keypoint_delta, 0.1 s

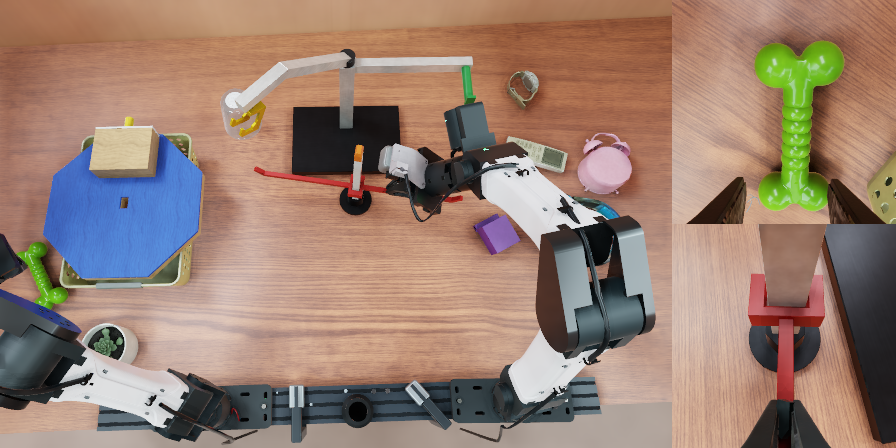R 93 811 335, -68 73 12, 17 -1 99, 8. L -569 802 184, -8 99 14, 84 -1 54, 39. Camera 895, -1 95 32, 100 1 0

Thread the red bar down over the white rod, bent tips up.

R500523499505504502503506487 L500500500504500503496500498
